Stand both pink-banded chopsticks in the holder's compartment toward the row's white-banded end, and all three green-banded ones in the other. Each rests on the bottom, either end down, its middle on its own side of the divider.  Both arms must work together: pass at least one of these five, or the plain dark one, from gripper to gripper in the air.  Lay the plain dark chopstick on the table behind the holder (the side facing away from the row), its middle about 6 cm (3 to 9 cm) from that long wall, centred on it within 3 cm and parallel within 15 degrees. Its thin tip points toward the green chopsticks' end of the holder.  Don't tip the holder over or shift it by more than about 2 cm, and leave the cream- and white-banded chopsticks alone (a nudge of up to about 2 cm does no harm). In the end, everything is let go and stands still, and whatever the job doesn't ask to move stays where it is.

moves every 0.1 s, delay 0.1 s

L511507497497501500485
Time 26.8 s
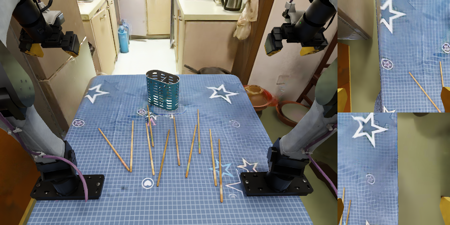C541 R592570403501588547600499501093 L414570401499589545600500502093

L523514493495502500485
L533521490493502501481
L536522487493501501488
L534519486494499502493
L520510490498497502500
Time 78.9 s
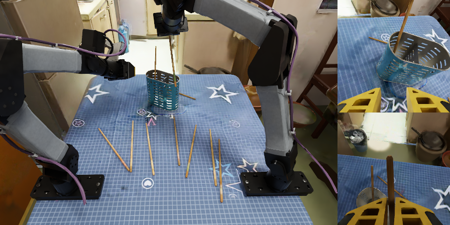C541 R499562436493555583599493513004 L464599424551555566586465463023

R476448524527498507498 L474519473482485505500
R474453524528498507498 L472520470481484506500
R472458524529498506498 L471523467480483506500
R469463525530498506498 L468526463477481507500
R468465524530497507498 L466527460476480507500
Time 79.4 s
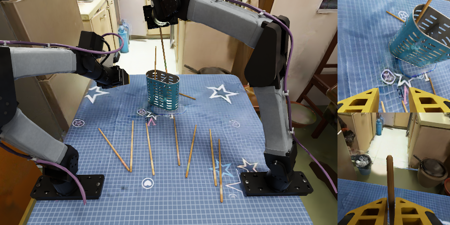C541 R490553443488533594598490516004 L457605415539570560592463483026

R475479519524498508498 L466529459475480508500
R481491515519500508498 L466530458475479508500
R489487510515501509498 L468530458475479508500
R493479506512501509498 L468529459475479508500
R497471503511500509498 L470528460474480509500
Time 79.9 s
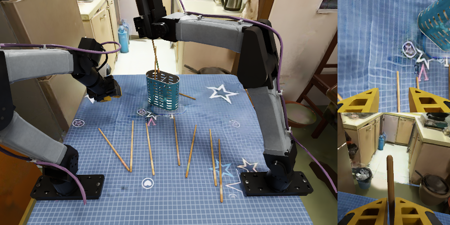C541 R481559449485519597598486517004 L448615403524586545594467511026

R500469502510500509498 L471529461474480509500
R500471501509500508498 L473530462473480509500
R501473501509500508498 L474529464473480509500
R501474501508500507498 L476527466473480510500
R501474501508500507498 L478523470475482510500
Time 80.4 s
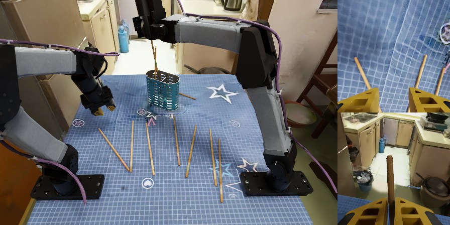C541 R481559449485517597598488517004 L442624394513596524590478537026

R501473501508500507498 L481515475480485509500
R501472501508500507498 L484509481485488508500
R501472500508500507498 L486505485489491507500
R501472501508500507498 L488505487491493507500
R501473501508500507498 L488505487491494506500
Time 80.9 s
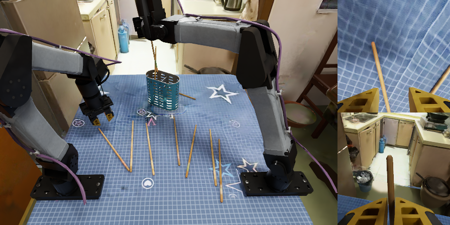C541 R481559449485517597598488517004 L439632389507599508585489552026

R501473501508500507498 L488505487491494506500
R501472501508500507498 L488506486491494506500
R501472500508500507498 L488507486491495507500
R501473501508500507498 L489505486492496506500
R501472501508500507498 L489503487493497506500
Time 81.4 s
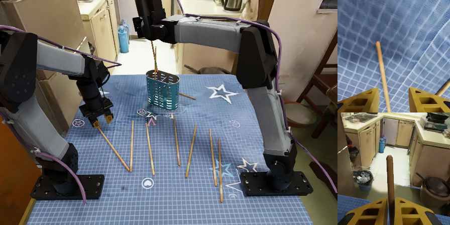C541 R481559449485517597598488517004 L438634388506600504583492556026

R501472500508500507498 L490501488494497506500
R501473500508500507498 L490501488494497506500
R501472501508500507498 L490501488494498506500
R501472500508500507498 L490501488494498506500
R501472501508500507498 L490501488494498506500
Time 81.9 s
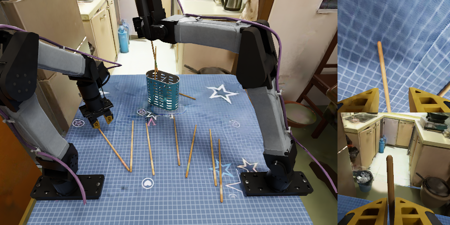C541 R481559449485517597598488517004 L438635388506600504582493557026

R501472501508500507498 L490501488494498506500
R501473501508500507498 L490501488494498506500
R501473500508500507498 L490501488494498506500
R501472500508500507498 L491500488494498505500
R501473501508500507498 L493500489495499504500
R501472501508500507498 L496499491496499502500
R501473500508500507498 L497499493497500502500
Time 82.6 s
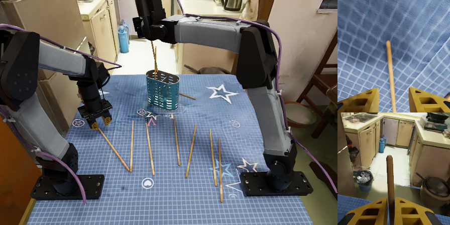C541 R481559449485517597598488517004 L436635387502600501582498558026

R501472501508500507498 L498499494
R501472501508500507498 L498499494
R501473501508500507498 L498499494
R501472501508500507498 L499499495
R501472500508500507498 L499499495
R501472500508500507498 L499499494
R501472500508500507498 L499499494
R501472500508500507498 L499499495
R501472501508500507498 L499499495
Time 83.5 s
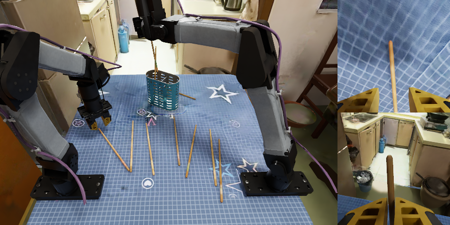C541 R481559449485517597598488517004 L436635386501600501581498558026

R501474500508500507498 L499499495
R501476500507500507498 L499499495
R502478500506501506498 L499499495
R502480500505501506498 L499499495
R502481500505500505498 L499499497
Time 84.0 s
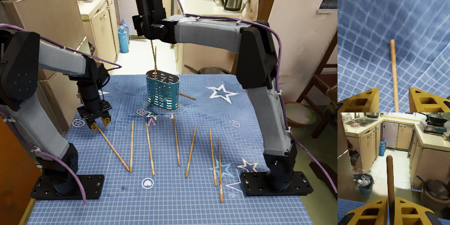C541 R481557450485514598598489517004 L436635385501600499581500558026

R502481500505500505498 L500499499
R501481500505500506498
R501481499505500506498
R501481500505500506498
R501481500505500506498 L501501501500500500506
R501481500505500506498 L501504502500500500506
R501481499505500506498 L501507504
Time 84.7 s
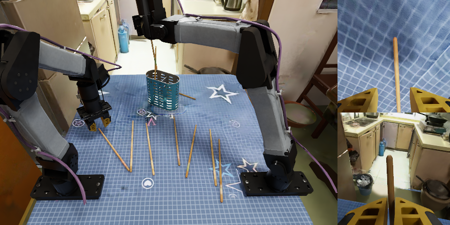C541 R481557450485514598598488517004 L436635385501600498581501558030

R501481499505500506498 L501508505
R502483499504500505498 L502509507
R502484499504500504498 L502508508503500499500
R502485499504500504498 L502509507503500499500
R502485499504500504498 L501510505503500499500
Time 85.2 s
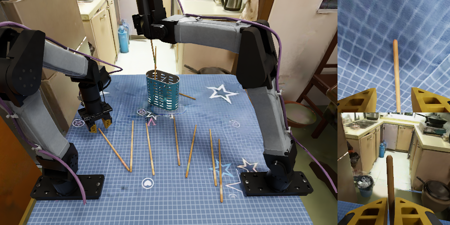C541 R481556450485513598598490517004 L436638385500600496581502558031

R502485499503500504498 L501512503
R502486499503500504498 L501513502
R502486499503500504498 L501514502
R502486499503500504498 L502513503
R502486499503500504498 L502513503
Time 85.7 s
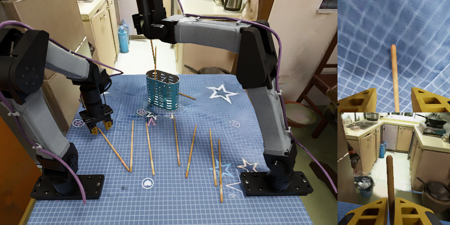C541 R480555450485512598598490517004 L436641386500600496581502558031

R502486499503500504498 L501512503
R502487499503500503498 L501512503
R502488499502500503498 L501513502
R502489499502500502498 L501513502
R502490499 L501513502
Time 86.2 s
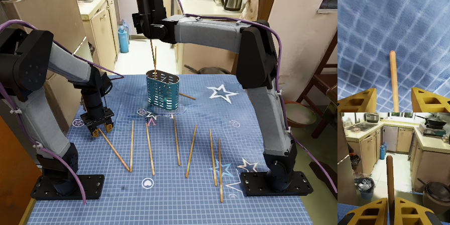C541 R480554450485511598598491516004 L436644386500600496581502558031

R502490499 L501513502
R502490499 L501513502
R502491499 L500500500500500500500
R502491499 L500500500
R502491499 L500499501
